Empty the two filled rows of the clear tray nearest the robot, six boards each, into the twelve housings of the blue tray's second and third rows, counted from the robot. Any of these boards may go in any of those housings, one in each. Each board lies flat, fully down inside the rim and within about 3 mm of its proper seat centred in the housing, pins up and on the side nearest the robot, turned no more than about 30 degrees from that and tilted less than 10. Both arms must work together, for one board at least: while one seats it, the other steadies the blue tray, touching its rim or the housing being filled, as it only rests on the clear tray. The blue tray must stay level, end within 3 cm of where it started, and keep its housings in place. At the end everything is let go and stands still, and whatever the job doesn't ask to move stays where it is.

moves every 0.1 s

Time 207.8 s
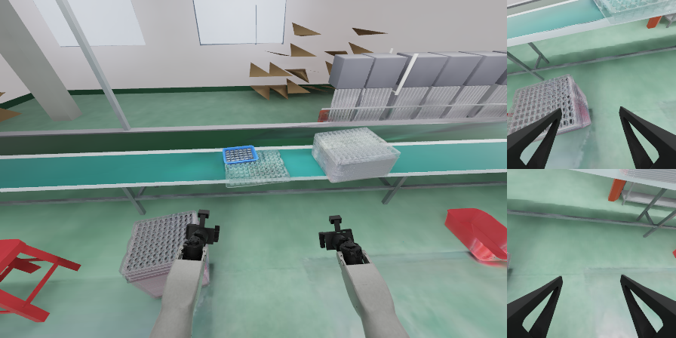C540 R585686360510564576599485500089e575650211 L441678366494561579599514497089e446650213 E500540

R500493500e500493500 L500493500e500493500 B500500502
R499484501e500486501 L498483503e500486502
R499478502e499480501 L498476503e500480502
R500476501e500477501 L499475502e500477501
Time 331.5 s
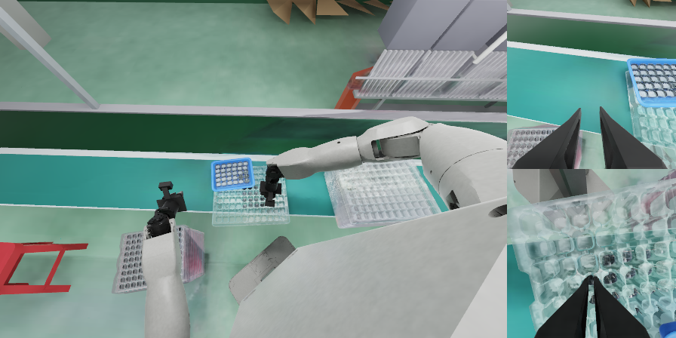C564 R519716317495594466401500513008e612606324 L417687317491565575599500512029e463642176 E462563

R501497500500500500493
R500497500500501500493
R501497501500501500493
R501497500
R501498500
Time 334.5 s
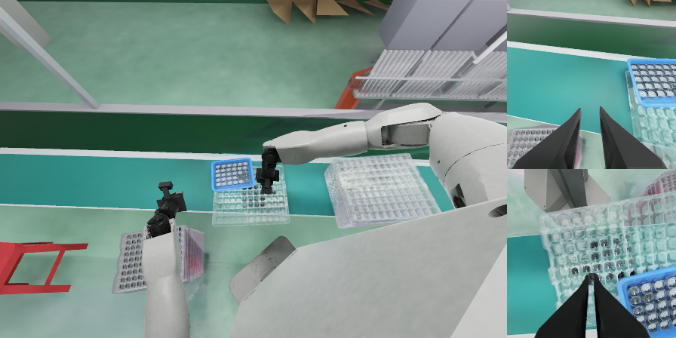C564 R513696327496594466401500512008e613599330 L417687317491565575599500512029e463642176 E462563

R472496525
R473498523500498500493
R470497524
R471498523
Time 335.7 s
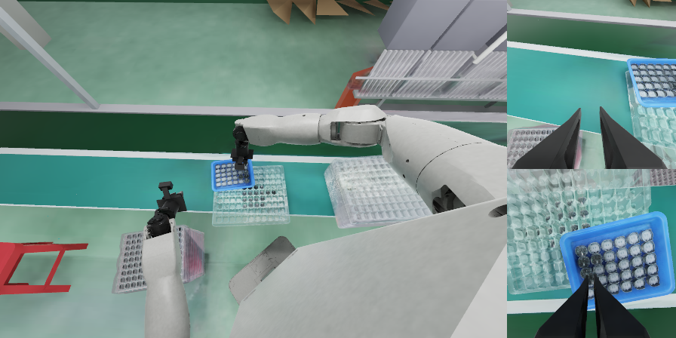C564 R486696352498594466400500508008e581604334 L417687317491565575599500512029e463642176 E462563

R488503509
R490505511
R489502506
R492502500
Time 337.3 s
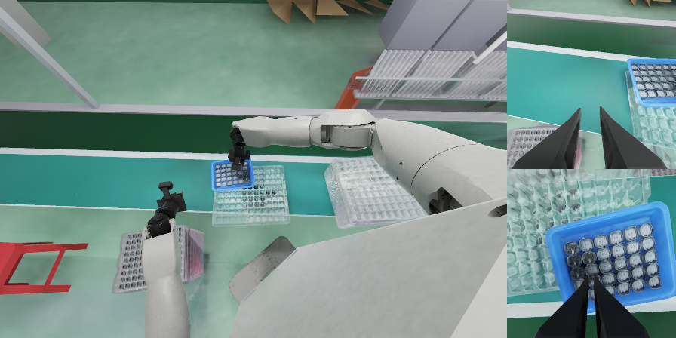C564 R483701354497594465400500508008e575607333 L417687317491565575599500512029e463642176 E462563

hold
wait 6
R500501498
R500504496
R500505495
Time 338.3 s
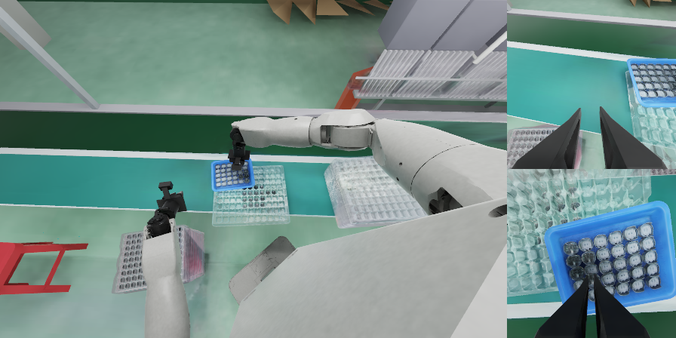C564 R483702354497594466400500508008e575607333 L417687317491565575599500512029e463642176 E462563

R500506493
R500503495
R500503497
R500503499
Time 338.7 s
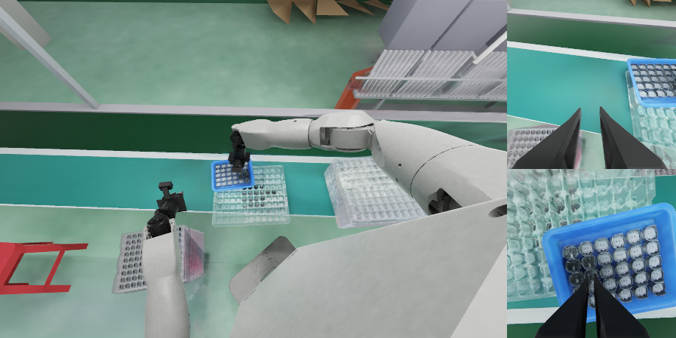C564 R483704352497594466400500508008e575608332 L417687317491565575599500512029e463642176 E462563

R500502499
R500501498
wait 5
R500498500
hold
R500498500
hold
hold
hold
R500499500
R500500500
R500502500
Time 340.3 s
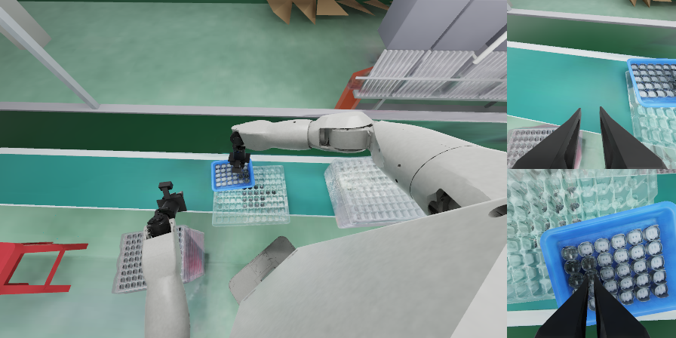C564 R483705352497594466400500508008e574608331 L417687317491565575599500512029e463642176 E462563

R500503500
R500503499
R500502499
hold
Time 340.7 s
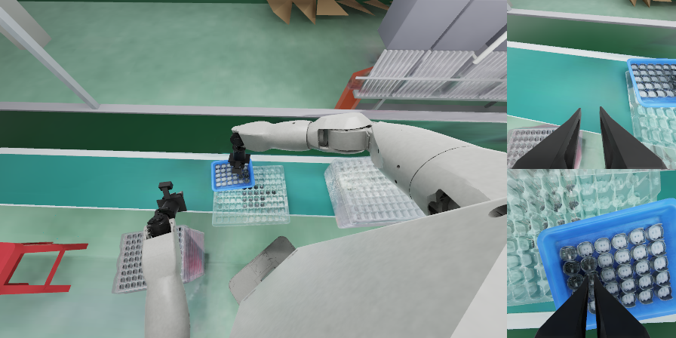C564 R483707351497594466400500508008e574609331 L417687317491565575599500512029e463642176 E462563

hold
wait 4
R500499500500500500514
R500499500500500500506
hold
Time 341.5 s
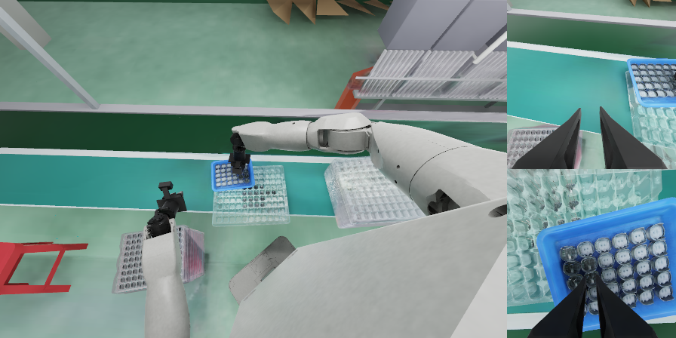C564 R483707351497594466400500508014e574609331 L417687317491565575599500512029e463642176 E462563

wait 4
R499496502
R499493504
R499487504
R500482504
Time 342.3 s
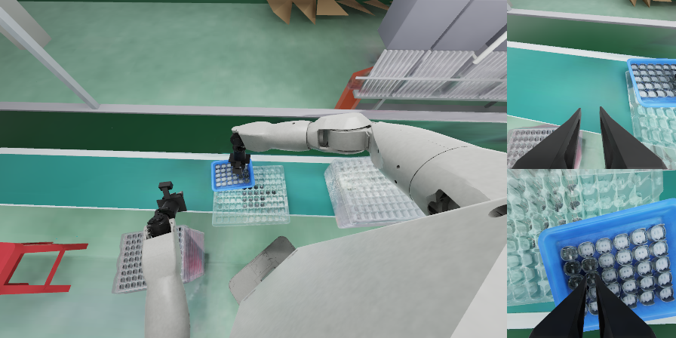C564 R483706351498594465400501507013e575608331 L417687317491565575599500512029e463642176 E462563

R509484491
R519489482501499500500
R526493477
R529498474500498499500
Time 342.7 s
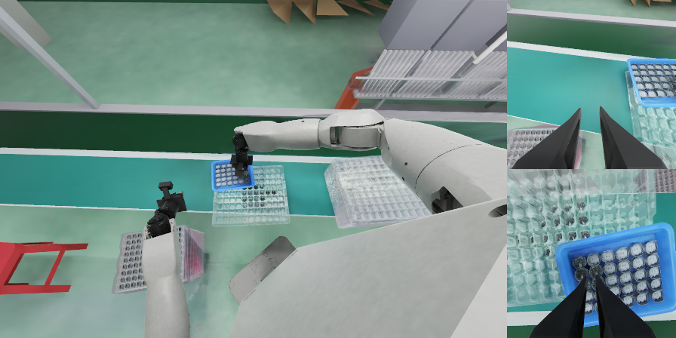C564 R487701344498594466400499505013e583606332 L417687317491565575599500512029e463642176 E462563

R530501471
R527500471500498500500
R526498472
R527498473500498499500
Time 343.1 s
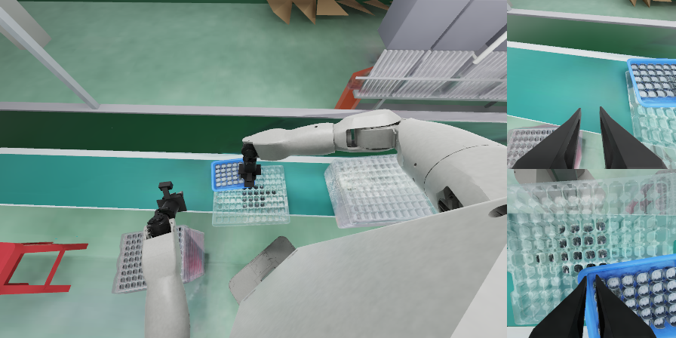C564 R497701332499594466400499502013e595606331 L417687317491565575599500512029e463642176 E462563

R528498473
R526499472500498499500
R525500472
R523501475500498500500
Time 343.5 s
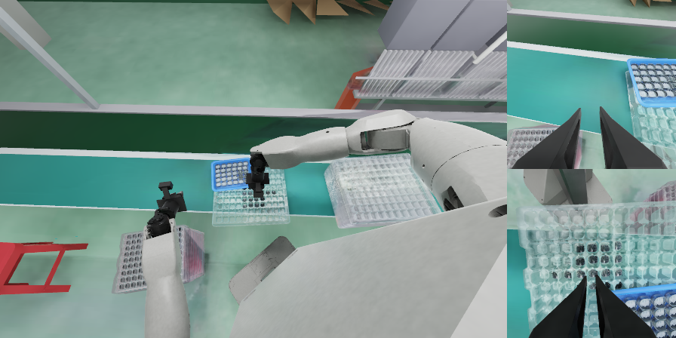C564 R506702321500594466400500499013e603604329 L417687317491565575599500512029e463642176 E462563

R516500485
R511503490
R508506490501499500500
R508506489
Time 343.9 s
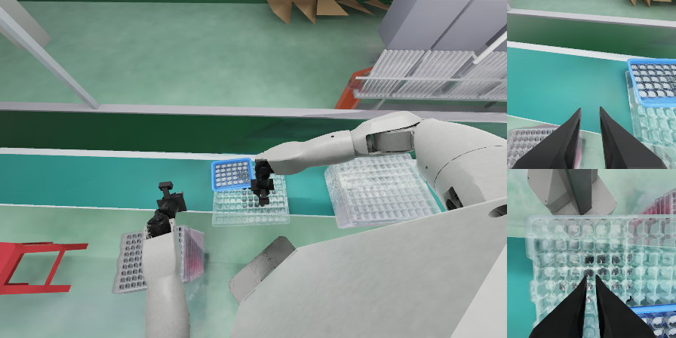C564 R510704316501594466400500496013e606604328 L417687317491565575599500512029e463642176 E462563

R507504491
R505502495500499499500
R504503498
R500504499
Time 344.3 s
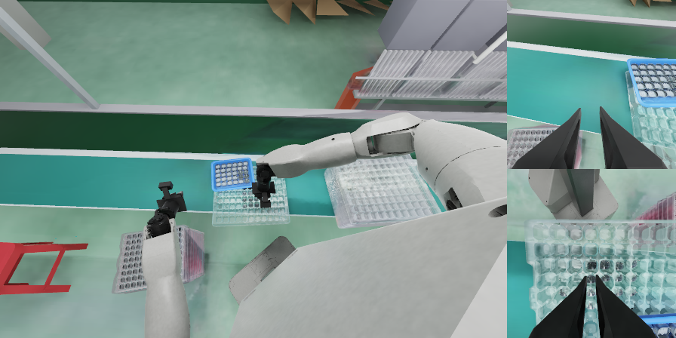C564 R512706313502594466400500495013e607605327 L417687317491565575599500512029e463642176 E462563

R499504498
R499505497
R499504496
R500504497
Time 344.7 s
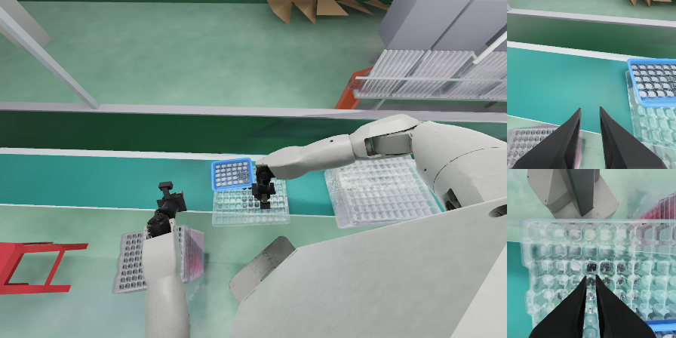C564 R511709312502594466400500495013e606606327 L417687317491565575599500512029e463642176 E462563

R501502499
hold
hold
R500498501
R500498501
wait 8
R500501499
R501504497
